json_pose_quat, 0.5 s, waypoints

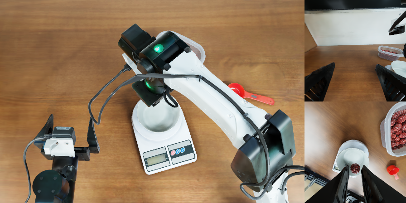R 320 39 151, 7 6 -100, 65 -76 0, 23. L 244 240 171, 99 -1 -10, -2 -100 -2, 95. Camera 29 35 897, 34 1 -94, 0 -100 -1
{"right": {"position": [0.320, 0.039, 0.151], "rotation": [0.018, -0.938, -0.343, -0.044], "gripper": 0.023}, "left": {"position": [0.244, 0.240, 0.171], "rotation": [0.001, -0.743, 0.011, -0.669], "gripper": 0.095}}

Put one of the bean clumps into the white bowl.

{"right": {"position": [0.314, 0.039, 0.077], "rotation": [-0.002, -0.952, -0.305, 0.008], "gripper": 0.022}}
